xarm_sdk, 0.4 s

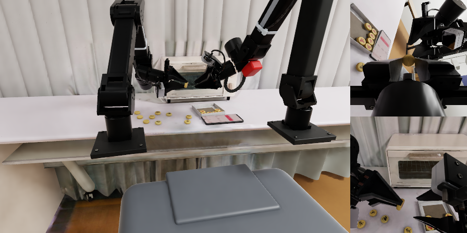R 284 -29 151, 26 84 -47, -96 18 -21, 39. L 301 21 149, -37 -91 -20, -41 -3 91, 25. Camera -470 174 352, 91 -14 -40, -15 -99 0
right.set_servo_cartesian([284.4, -29.1, 151.3, -156.4, 59.0, -80.3])
right.set_gripper_position(400)
left.set_servo_cartesian([301.4, 21.4, 148.9, 102.3, -21.1, -26.7])
left.set_gripper_position(251)

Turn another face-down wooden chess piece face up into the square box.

right.set_servo_cartesian([301.6, -6.1, 154.8, -187.8, 79.4, -115.3])
right.set_gripper_position(401)
left.set_servo_cartesian([313.4, 29.7, 161.6, 101.9, 1.0, -18.0])
left.set_gripper_position(145)
